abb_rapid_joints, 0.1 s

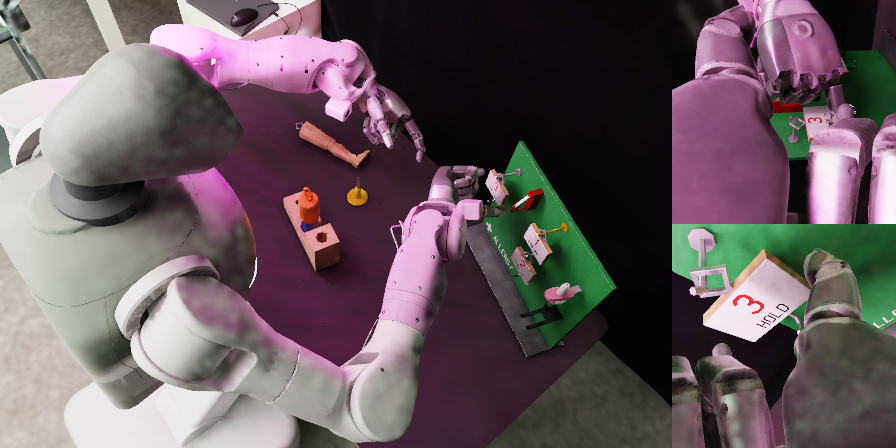R joints 47 -45 42 87 129 -7 15, 635 -247 233, 93 -37 -7, -37 -93 2, 83, tips -61 -50 201, -59 -148 199, -26 -78 97, -6 -81 91, 13 -87 80. L joints 83 -16 0 47 -16 37 -16, 530 -76 264, -56 -81 -18, 63 -27 -73, 84, tips -61 52 195, -65 152 194, -28 80 95, -8 83 91, 11 89 81. Camera -20 -527 1156, 33 39 -86, 77 -64 0
T_ROB_R: MoveAbsJ [46.9,-45.1,41.7,86.9,129.5,-6.7,14.7], vmax, fine, tool0;
T_ROB_R: g_MoveTo 82.7;
T_ROB_R: Set_thumb [-60.7,-49.5,200.6];
T_ROB_R: Set_index [-58.6,-148.5,199.4];
T_ROB_R: Set_middle [-26.1,-78.3,96.7];
T_ROB_R: Set_ring [-6.4,-81.0,91.1];
T_ROB_R: Set_little [12.7,-87.3,80.0];
T_ROB_L: MoveAbsJ [83.4,-15.6,-0.1,46.9,-16.4,36.7,-15.6], vmax, fine, tool0;
T_ROB_L: g_MoveTo 83.8;
T_ROB_L: Set_thumb [-61.0,51.5,194.6];
T_ROB_L: Set_index [-64.7,151.5,194.3];
T_ROB_L: Set_middle [-27.8,80.3,94.8];
T_ROB_L: Set_ring [-8.5,82.7,90.6];
T_ROB_L: Set_little [10.6,88.9,80.5];

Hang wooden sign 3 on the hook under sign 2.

T_ROB_R: MoveAbsJ [46.6,-44.4,42.4,85.9,128.7,-7.3,14.1], vmax, fine, tool0;
T_ROB_R: g_MoveTo 85.5;
T_ROB_R: Set_index [-58.6,-148.4,199.4];
T_ROB_L: g_MoveTo 85.8;
T_ROB_L: Set_thumb [-61.0,52.0,194.7];
T_ROB_L: Set_index [-64.4,150.8,194.5];
